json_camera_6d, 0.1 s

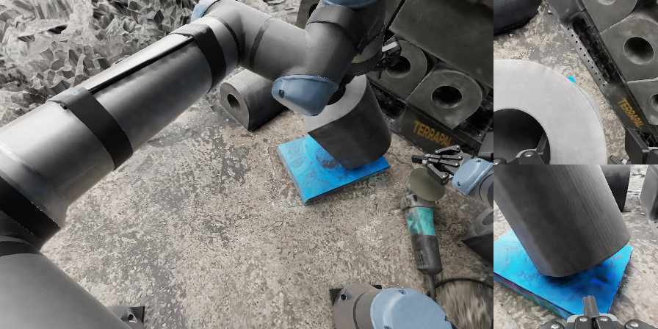R 467 -15 717, -67 -20 72, 62 -68 39, 1. L 251 -183 578, 42 11 90, 87 -32 -37, 71. Camera 755, 4 -45 -89
{"right": {"position": [0.467, -0.015, 0.717], "rotation": [-0.408, -0.707, -0.577, 0.623, -0.678, 0.390], "gripper": 0.001}, "left": {"position": [0.251, -0.183, 0.578], "rotation": [-0.252, -0.939, 0.233, 0.873, -0.324, -0.365], "gripper": 0.071}}

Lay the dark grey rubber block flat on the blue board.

{"right": {"position": [0.465, -0.019, 0.711], "rotation": [-0.361, -0.760, -0.540, 0.643, -0.622, 0.446], "gripper": 0.016}, "left": {"position": [0.239, -0.173, 0.593], "rotation": [-0.184, -0.958, 0.218, 0.966, -0.217, -0.142], "gripper": 0.081}}
